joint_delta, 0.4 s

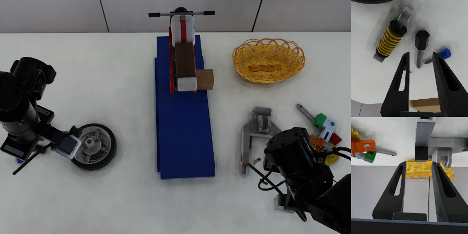R joints 37 93 -33 -5 -29 -145, 287 -216 56, 70 -9 -71, 13 99 0, 31. L joints -10 107 -72 53 12 100, 288 318 50, 8 20 -98, -94 34 -1, 29. Camera 37 12 684, 45 1 -89, 2 -100 0

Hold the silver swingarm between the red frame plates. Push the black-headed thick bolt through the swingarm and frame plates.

R485524507463512484499 L506504527471493506501
